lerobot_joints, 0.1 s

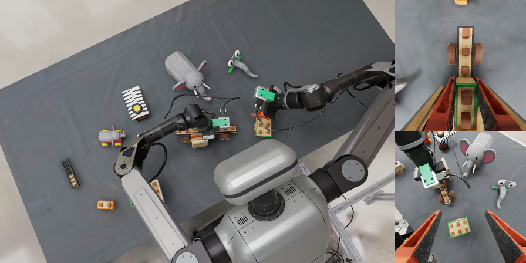R joints 39 109 -24 -31 -62 50, 323 -210 229, 44 42 -79, 67 -74 -2, 78. L joints -24 169 -77 11 73 25, 353 -42 79, -14 -29 -95, -90 44 0, 31. Camera 151 139 1281, 18 -10 -98, -49 -87 0
{"right_j1.pos": 39.4, "right_j2.pos": 108.6, "right_j3.pos": -24.0, "right_j4.pos": -30.7, "right_j5.pos": -62.3, "right_j6.pos": 49.5, "right_grip.pos": 79, "left_j1.pos": -23.9, "left_j2.pos": 169.3, "left_j3.pos": -77.3, "left_j4.pos": 10.8, "left_j5.pos": 73.0, "left_j6.pos": 24.7, "left_grip.pos": 32}

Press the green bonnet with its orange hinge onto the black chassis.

{"right_j1.pos": 39.4, "right_j2.pos": 108.6, "right_j3.pos": -24.0, "right_j4.pos": -30.7, "right_j5.pos": -62.3, "right_j6.pos": 49.5, "right_grip.pos": 78, "left_j1.pos": -23.7, "left_j2.pos": 169.4, "left_j3.pos": -76.8, "left_j4.pos": 11.4, "left_j5.pos": 72.8, "left_j6.pos": 24.6, "left_grip.pos": 19}
